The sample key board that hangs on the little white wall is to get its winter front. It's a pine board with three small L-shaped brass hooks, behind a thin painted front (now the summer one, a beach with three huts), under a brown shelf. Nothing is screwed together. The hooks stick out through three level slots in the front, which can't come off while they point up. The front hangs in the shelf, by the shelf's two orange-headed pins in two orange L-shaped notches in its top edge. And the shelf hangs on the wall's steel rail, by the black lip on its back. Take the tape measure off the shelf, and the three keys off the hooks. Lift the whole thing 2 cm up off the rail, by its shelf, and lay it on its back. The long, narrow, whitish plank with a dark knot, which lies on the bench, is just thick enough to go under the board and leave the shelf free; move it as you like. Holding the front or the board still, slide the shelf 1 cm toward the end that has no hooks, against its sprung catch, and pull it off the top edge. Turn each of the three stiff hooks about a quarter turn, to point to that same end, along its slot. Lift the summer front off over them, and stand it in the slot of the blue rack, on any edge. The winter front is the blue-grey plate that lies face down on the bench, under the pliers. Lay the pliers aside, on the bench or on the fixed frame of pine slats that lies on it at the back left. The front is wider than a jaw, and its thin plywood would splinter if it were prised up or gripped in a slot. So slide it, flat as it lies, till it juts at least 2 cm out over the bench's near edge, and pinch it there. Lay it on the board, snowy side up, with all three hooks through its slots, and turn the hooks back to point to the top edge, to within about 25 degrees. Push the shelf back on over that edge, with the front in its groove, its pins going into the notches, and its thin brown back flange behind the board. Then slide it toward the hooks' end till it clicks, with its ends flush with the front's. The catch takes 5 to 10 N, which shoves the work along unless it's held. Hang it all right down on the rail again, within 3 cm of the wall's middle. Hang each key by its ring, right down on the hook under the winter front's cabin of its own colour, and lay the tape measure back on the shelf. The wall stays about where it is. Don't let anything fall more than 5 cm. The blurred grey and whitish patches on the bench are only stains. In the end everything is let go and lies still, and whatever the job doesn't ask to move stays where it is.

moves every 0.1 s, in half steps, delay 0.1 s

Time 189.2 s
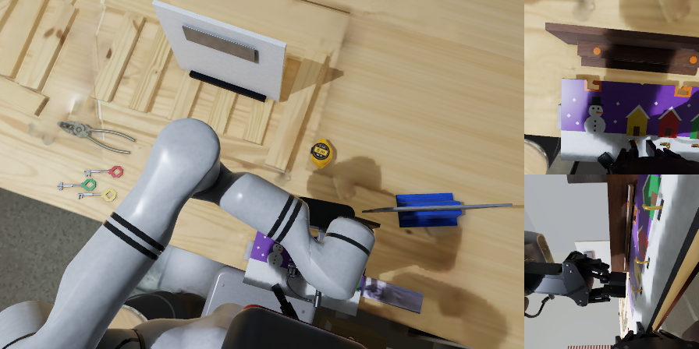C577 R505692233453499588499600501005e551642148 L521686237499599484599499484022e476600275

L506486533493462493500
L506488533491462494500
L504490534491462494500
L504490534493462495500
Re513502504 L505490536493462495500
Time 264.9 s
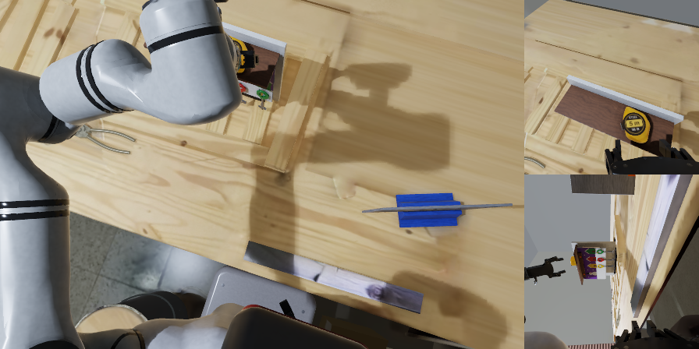C577 R510692224453505588503600496017e557637141 L484628327499586550600499504061e439581285

hold
hold
hold
hold
hold
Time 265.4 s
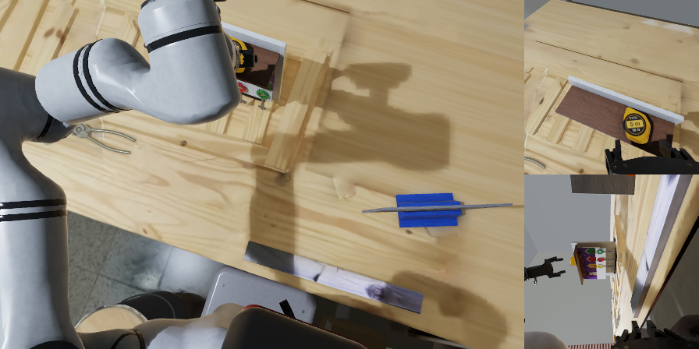C577 R510692224453505588503600496017e557637141 L484628327499586550600499504061e438580284

hold
hold
hold
hold
hold
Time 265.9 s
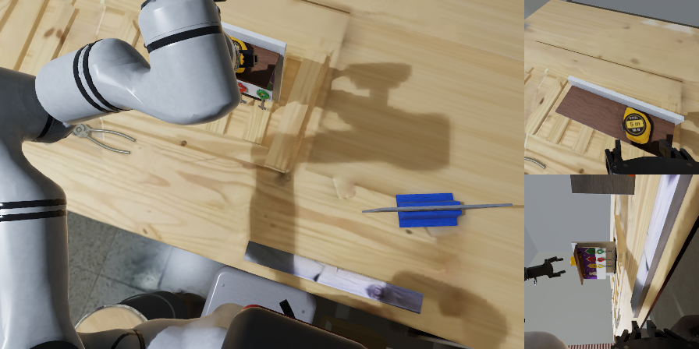C577 R510692224453505588503600496017e557637141 L484628327499586551600499504061e438580284

hold
hold
hold
hold
hold
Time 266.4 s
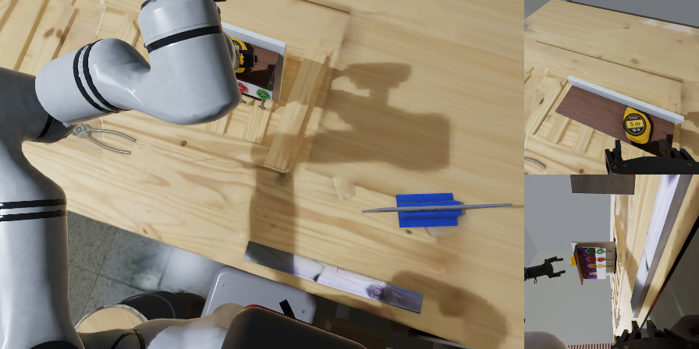C577 R510692224453505588503600496017e557637141 L484628327499586551600499504061e438580284

done
